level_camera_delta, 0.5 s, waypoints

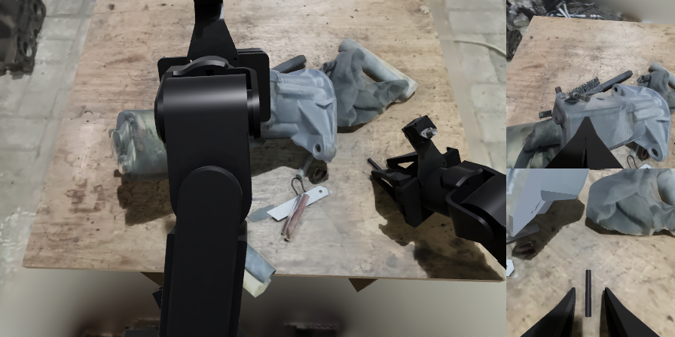R 185 535 255, -45 65 61, 80 -1 60, 30. L -47 355 295, -5 64 77, 100 1 5, 0. Camera 548, -2 90 44, 100 3 0

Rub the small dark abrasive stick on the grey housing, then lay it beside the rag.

R499500499500499500470 L500500500
